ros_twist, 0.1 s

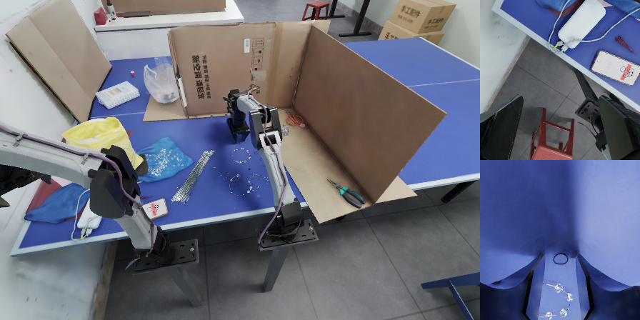R 514 -130 17, 25 5 -97, 15 -99 -1, 35. L 97 476 330, 45 31 -84, 57 -82 1, 87. Camera -306 14 793, 66 -12 -75, -18 -98 0

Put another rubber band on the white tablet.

right_twist: {linear: {x: 0.000, y: 0.000, z: 0.000}, angular: {x: -0.01, y: -0.04, z: -0.05}}
right_gripper: {position: 0.027}
left_twist: {linear: {x: 0.000, y: 0.000, z: 0.000}, angular: {x: 0.00, y: 0.00, z: 0.00}}
left_gripper: {position: 0.087}
